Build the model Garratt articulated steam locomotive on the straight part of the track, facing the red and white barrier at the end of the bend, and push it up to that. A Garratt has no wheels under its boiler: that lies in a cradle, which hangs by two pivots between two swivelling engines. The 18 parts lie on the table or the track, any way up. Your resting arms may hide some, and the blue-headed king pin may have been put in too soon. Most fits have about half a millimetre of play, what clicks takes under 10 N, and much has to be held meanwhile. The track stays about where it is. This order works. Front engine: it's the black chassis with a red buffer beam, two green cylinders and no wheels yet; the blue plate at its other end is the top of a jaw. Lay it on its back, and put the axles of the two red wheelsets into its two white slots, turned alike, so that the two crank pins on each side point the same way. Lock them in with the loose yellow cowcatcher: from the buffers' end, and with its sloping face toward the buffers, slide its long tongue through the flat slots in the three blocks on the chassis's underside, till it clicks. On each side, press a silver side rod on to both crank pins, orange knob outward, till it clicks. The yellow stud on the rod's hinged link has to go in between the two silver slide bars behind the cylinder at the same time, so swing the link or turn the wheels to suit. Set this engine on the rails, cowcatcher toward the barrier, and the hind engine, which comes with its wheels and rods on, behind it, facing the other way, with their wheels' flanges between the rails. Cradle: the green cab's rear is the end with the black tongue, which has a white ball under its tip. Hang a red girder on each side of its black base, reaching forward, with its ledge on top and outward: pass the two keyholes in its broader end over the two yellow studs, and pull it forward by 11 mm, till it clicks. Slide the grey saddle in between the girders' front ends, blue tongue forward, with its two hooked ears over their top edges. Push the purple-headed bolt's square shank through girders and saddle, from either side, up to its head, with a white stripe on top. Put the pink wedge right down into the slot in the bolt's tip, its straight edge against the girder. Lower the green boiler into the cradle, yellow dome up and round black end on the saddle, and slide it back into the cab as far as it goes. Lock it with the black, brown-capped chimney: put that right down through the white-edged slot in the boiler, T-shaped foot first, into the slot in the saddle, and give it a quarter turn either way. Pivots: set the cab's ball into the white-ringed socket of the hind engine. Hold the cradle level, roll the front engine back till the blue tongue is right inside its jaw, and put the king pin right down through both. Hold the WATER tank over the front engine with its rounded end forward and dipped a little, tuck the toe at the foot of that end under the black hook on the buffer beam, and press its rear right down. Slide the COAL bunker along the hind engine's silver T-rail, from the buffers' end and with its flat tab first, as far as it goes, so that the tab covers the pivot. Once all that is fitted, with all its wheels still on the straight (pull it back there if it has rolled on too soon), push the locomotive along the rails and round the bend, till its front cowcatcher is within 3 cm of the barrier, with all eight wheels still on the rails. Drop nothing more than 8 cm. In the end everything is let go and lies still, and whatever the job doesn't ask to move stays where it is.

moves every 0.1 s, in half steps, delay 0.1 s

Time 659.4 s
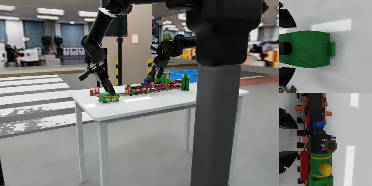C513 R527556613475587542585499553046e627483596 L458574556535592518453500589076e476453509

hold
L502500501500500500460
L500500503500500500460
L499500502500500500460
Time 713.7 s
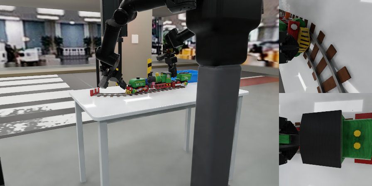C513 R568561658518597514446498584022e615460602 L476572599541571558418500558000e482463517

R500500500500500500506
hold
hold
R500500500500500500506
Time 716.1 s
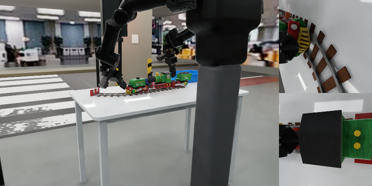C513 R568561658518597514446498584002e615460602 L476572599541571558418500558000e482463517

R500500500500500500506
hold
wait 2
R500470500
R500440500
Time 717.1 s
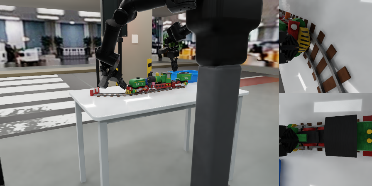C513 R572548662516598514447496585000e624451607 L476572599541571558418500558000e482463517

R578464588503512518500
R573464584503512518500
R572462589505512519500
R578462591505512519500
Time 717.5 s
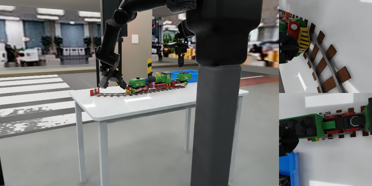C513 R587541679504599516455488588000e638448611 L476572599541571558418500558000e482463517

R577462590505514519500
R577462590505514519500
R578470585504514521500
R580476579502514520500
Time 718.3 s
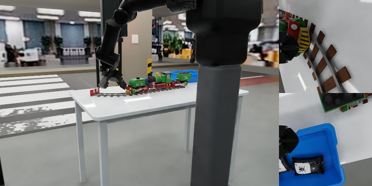C513 R614539703475594522481473594000e653454610 L476572599541571558418500558000e482463517

R495598432497514533500
R500592439496514530500
R499568453495510522500
R499546469497506513500
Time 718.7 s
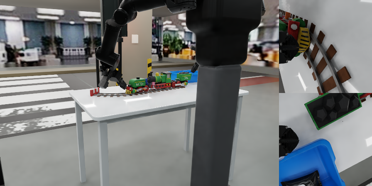C513 R614557692457587524498472596000e669461606 L476572599541571558418500558000e482463517

R497518488499504507500
R501508493
hold
hold
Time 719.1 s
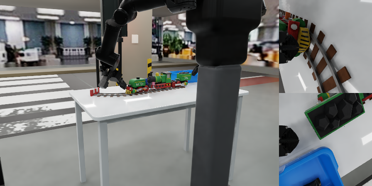C513 R613561689454585525501473596000e671464604 L476572599541571558418500558000e482463517

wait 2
R486508492500500503490
R473516483
R469520478
R471516479499496502500
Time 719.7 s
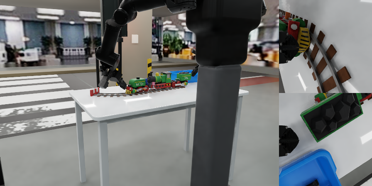C513 R610563687453585525502472596000e671465604 L476572599541571558418500558000e482463517

R478510485
R488504490
R486502492
R488500493
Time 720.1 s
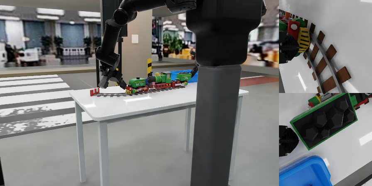C513 R607564685452584524501473596000e670465604 L476572599541571558418500558000e482463517

R488500493
R488498493
R486498492
R486498492
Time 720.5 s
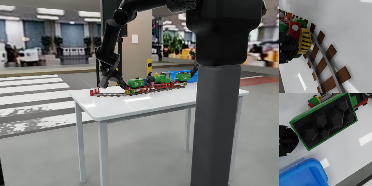C513 R605565684453585524501473596000e670465604 L476572599541571558418500558000e482463516

R483498492
R482498491
R486498492
R486498492
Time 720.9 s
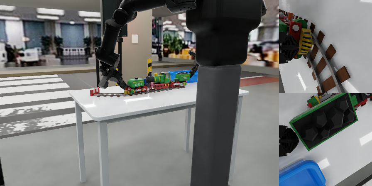C513 R603564682453585525501473596000e671465604 L475572598541571558418500558000e482463516

R486498492
R482498491
R482498491
R485498493
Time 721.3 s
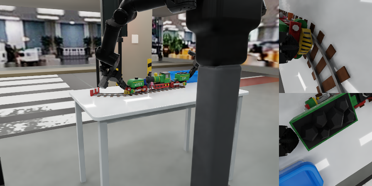C513 R603564682453585525502473596000e671465604 L475572598541571558418500558000e482463516

R487498494
R488498496
R488498496
R488498496
R491498495
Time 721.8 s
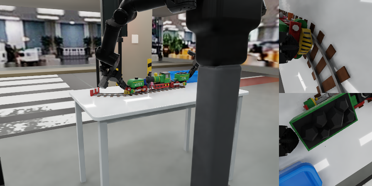C513 R602564681453585525502473596000e671464604 L475572598541571558418500558000e482463516

R493498497
R494500498
R496500499
hold
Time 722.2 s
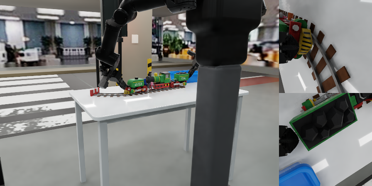C513 R600564680452584524501473596000e671464604 L475572599541571558418500558000e482463516

hold
hold
R495500496
R488500493
R482500488
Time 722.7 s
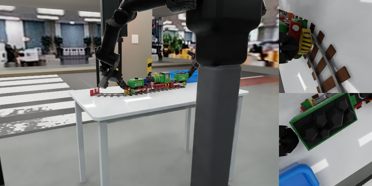C513 R600564680452584524501473596000e670464604 L475572599541571558418500558000e482463516

R482500488
R480500487
R480500487
R480500487
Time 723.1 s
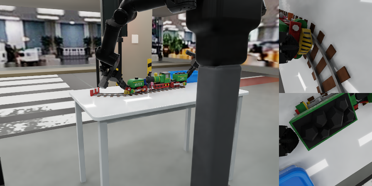C513 R597564678453585524501473596000e670464604 L475572599541571558418500558000e482463516

R480500487
R482498488
R482498488
R480498489
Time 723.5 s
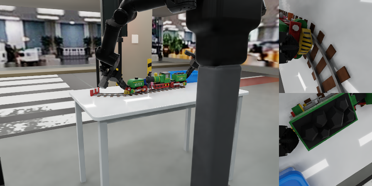C513 R595565677453585525502473596000e670464605 L475572599541571558418500558000e482463516

R480498489
R479498488
R479498488
R479498488
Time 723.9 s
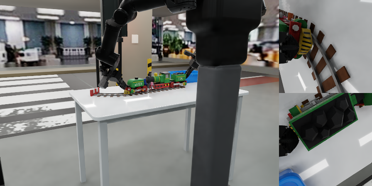C513 R594565676453585525502473596000e670464605 L475572598541571558418500558000e482463516

R479496488
R482496491
R482496491
R482496491
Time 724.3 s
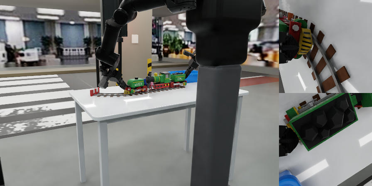C513 R592565675453585525502473596000e669464605 L475572598541571558418500558000e482463516

R483496492
R490496497
R490496497
R490496497
R491498498
R493498497
R493498497
R493498497
R493500497
R494500495
R495500496
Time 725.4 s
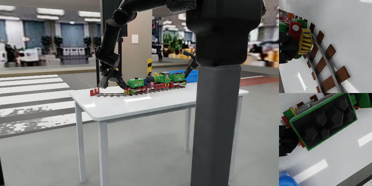C513 R591564674453585525501473596000e669464605 L475572598540571558418500558000e482463516

R495500496
R495500496
R495500496
R495500496
R495500496
R492500494
R491500493
R489500491
R486500492
R486500492
R488500490
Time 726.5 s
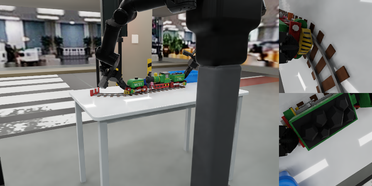C513 R591564674453585525502472596000e669464605 L475572598540571558418500557000e482463516

R488500490
R488500490
R488500490
R488500490
R488500490
R488500490
R488500490
R488500490
R488500490
R488500490
R488500490
R488500490
R488500490
R491500493
R492500494
R494500495
R497500498500500500500
R498500499
R500500500
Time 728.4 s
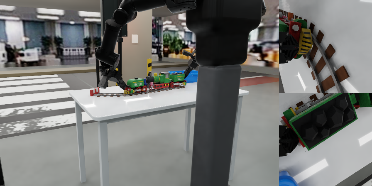C513 R590564675453585526502472596000e669464605 L475572598540571558418500557000e482463516

R502500501
R503500502
hold
R503502502
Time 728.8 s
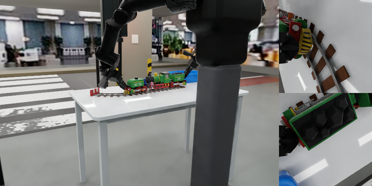C513 R590564675453585525502472596000e669464605 L475572598540571558418500558000e482463516

hold
hold
R503502500
R503502500
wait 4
L477490484
L454480468
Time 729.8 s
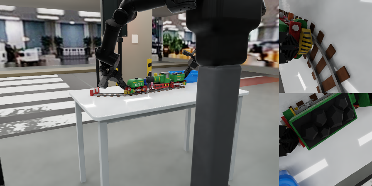C513 R590564675453585525502472596000e669464605 L475572598541571558419500558000e482462516

L434464468497502507518
R506502502 L430456472493506515518
R506502502 L436438487490514522540
R506502502 L439432490486518530540
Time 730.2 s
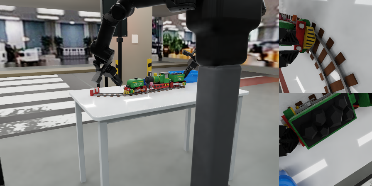C513 R590564675453584525501472596000e668464605 L466564593540575553422497563016e479456514

R506502502 L440424498485518532538
R504500501 L444426499485518532524
R504500501 L446430497485518529512
L447432496484518526505
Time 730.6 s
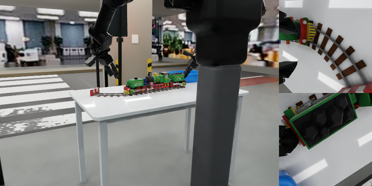C513 R590564675453585525501472596000e669464605 L457550593530587539434490575056e479440517

L447436496484518526500
L444436496486518524500
L446438497485518522500
L446440497485518522500
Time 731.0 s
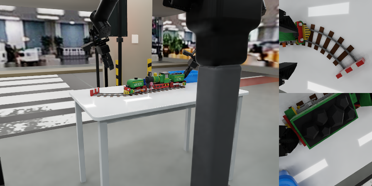C513 R590564675453585525502472596000e669464605 L450537593521595524449490585059e482431522

L447440499485518522500
L448440497484518520500
L448440497484516520500
L450442498487516520500
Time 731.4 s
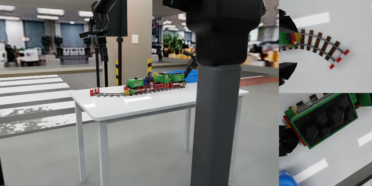C513 R590564675453585525502472596000e669464605 L442525593511599510464495593059e486429526

L465468495493508512500
L480490497
L488502490
L488502493
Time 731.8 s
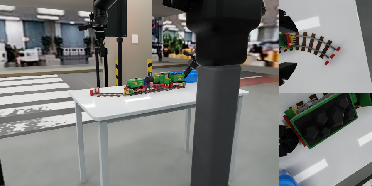C513 R591564675453585525502472596000e669464605 L438519593505600505470497595059e487430528

L488500493
L488500493
L489500494
L494500495
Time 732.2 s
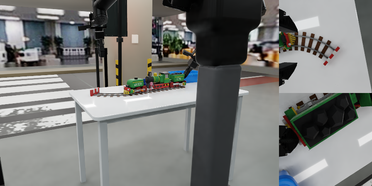C513 R591564675453585525502472596000e669464605 L437519593504600505469496595059e487430528

hold
hold
hold
hold
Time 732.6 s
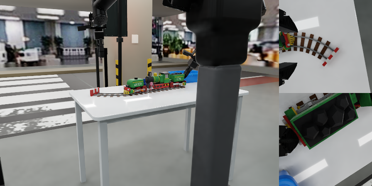C513 R591564675453585525502472596000e669464605 L437519592504600505469497595059e487430528

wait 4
R498500499
R497500498
R495500496
R494498495499498502500
R492498494
R492498494
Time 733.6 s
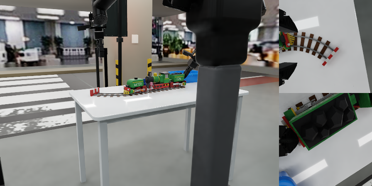C513 R590564674453585525501473596000e669464605 L437519592504600505469497595059e487430528

R491498493
R486498492
R480498489
R479498488
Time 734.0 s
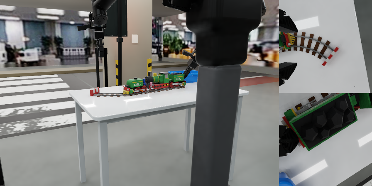C513 R590564673453585525501473596000e669464605 L437519592504600505469497595059e487430528

R471496485
R470496483
R467496484
R465496483
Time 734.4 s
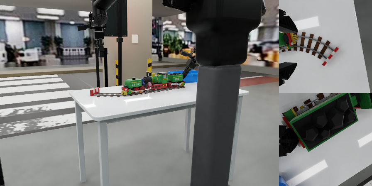C513 R586565671453585525501473596000e668464605 L437519592504600505469497595059e487430528

R465494483
R467494481
R467494484
R467494484
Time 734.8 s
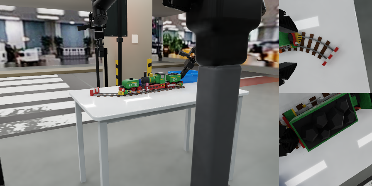C513 R582565668453585525501473596000e666464606 L437519592504600505469497595059e487430528

R467494484
R465494483
R465494483
R467494481
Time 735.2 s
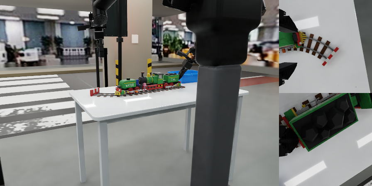C513 R577565665453585525501473596000e664465606 L437519592504600505469497595059e487430528

R468494482
R467494484
R465496483
R465494483
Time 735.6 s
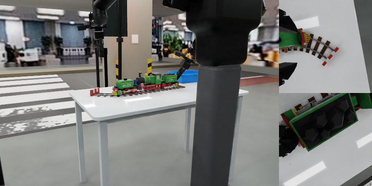C513 R572565662453585525501473596000e662465606 L437519592504600505469497595059e487430528

R468494482
R474496484
R476496486
R482496491
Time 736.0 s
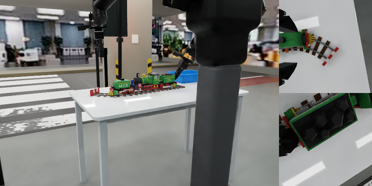C513 R568564659453585525501473596000e660466607 L437519592504600505469497595059e487430528

R482496491
R480498489
R477498487
R478498485
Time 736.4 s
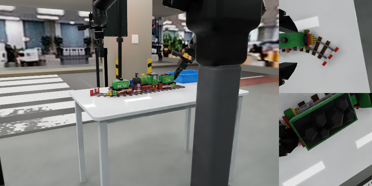C513 R566564659453585525501472596000e659466607 L437519592504600505469497595059e487430528

R485498490
R489498494
R491498495
R492498494
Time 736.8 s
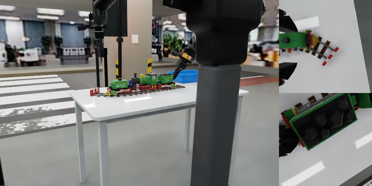C513 R565564658453585525501472596000e658466607 L437519592504600505469497595059e487430528

R494498495
R493498497
R494498498
R497498498
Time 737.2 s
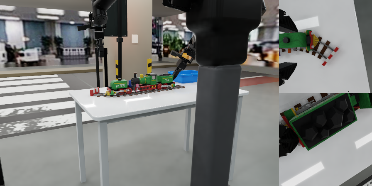C513 R564564657453585525501473596000e658466607 L437519592504600505469497595059e487430528

hold
hold
R494500495
R486500492
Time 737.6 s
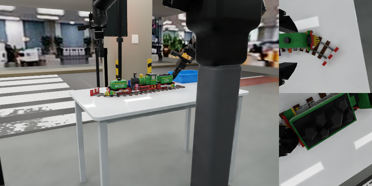C513 R564564657452584524501473596000e657466607 L437519592504600505469497595059e487430528

R480500487
R478500485
R480500487
R483500489
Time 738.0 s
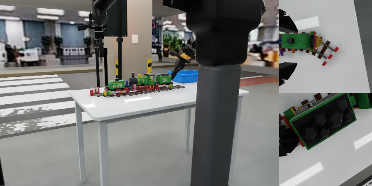C513 R560564655452584524501473596000e655467607 L437519592504600505469497595059e487430528

R483500489
R485500490
R485500490
R486500492
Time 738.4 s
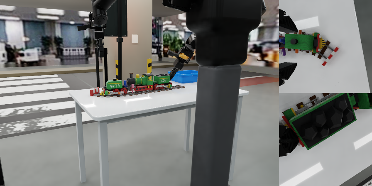C513 R557564653452585524501473596000e653467607 L437519592504600505469497595059e487430528

R486500492
R486500492
R488500493
R489500494
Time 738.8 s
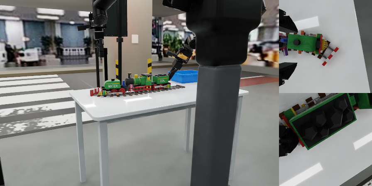C513 R555564651452585524501473596000e652468607 L437519592504600505469497595059e487430528

R492502494
R491502495
R491500495
R492500494
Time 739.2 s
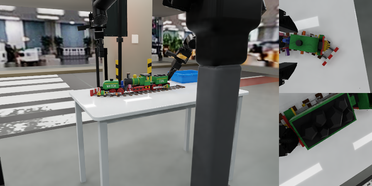C513 R553564650452584524501473596000e651468607 L437519592504600505469497595059e487430528

R495502496
R494502495
R494502495
R495502496
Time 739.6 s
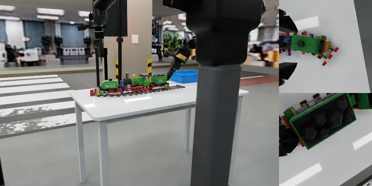C513 R551564649452584524501473596000e649468607 L437519592504600505469497595059e487430528

R497502498
R497502498
R497502498
R498502499
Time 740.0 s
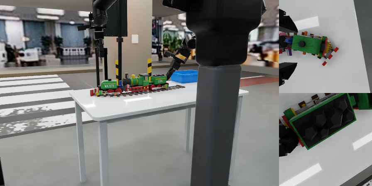C513 R551564648452584524501473596000e649468607 L437519592504600505469497595059e487430528

R498502499
hold
hold
hold
